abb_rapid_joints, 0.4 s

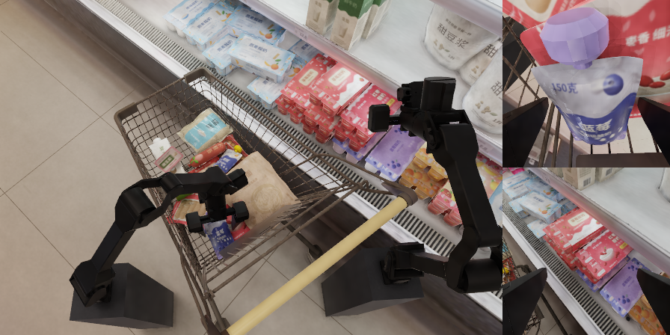R joints 1 71 74 -44 -1 0, 355 -393 457, 75 3 -66, 3 -100 -1, 86. L joints -54 137 86 -52 16 -65, 173 84 92, -35 2 -94, 22 -97 -10, 86. Camera -151 3 1206, 44 -3 -90, -6 -100 0
T_ROB_R: MoveAbsJ [1.1,70.6,73.6,-44.1,-0.6,-0.4], vmax, fine, tool0;
T_ROB_R: g_MoveTo 86.0;
T_ROB_L: MoveAbsJ [-53.8,137.0,85.6,-52.1,15.8,-65.4], vmax, fine, tool0;
T_ROB_L: g_MoveTo 85.8;

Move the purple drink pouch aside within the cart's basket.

T_ROB_L: MoveAbsJ [-53.8,136.6,85.0,-51.5,15.8,-65.4], vmax, fine, tool0;
T_ROB_L: g_MoveTo 80.0;
